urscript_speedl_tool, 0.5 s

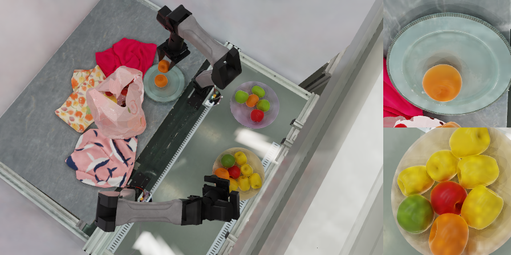R 90 905 -64, 52 78 34, 7 36 -93, 74. L -118 879 451, -24 96 -15, 72 7 -69, 52. Camera 1053, 0 98 19, 100 0 0

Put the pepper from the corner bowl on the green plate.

speedl(in_tool([-0.009, 0.016, 0.117, -0.05, -0.05, 0.06]), a=5) # right
rq_move(1) # right
speedl(in_tool([0.056, 0.022, 0.089, -0.38, 0.09, -0.21]), a=5) # left
rq_move(102) # left
